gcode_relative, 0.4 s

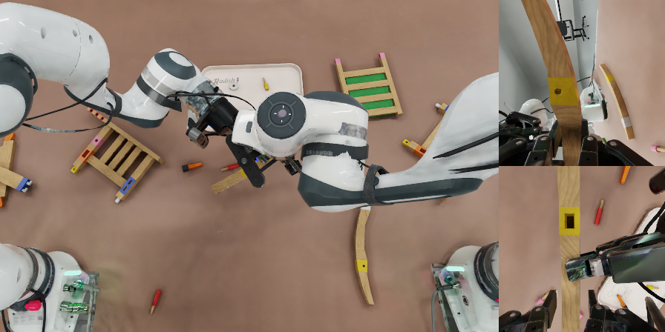R 268 -47 198, 25 -5 -97, 83 52 19, 37. L 260 -13 174, -70 -70 -15, 24 -3 -97, 22. Camera -82 7 1034, 35 2 -94, -1 -100 -2

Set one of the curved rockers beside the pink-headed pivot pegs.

T1 G91 G1 X0.5 Y0.4 Z-2.4 A0.0 B0.0 C0.0 S36.6
T2 G91 G1 X0.0 Y0.0 Z0.0 A0.0 B0.0 C0.0 S0.2
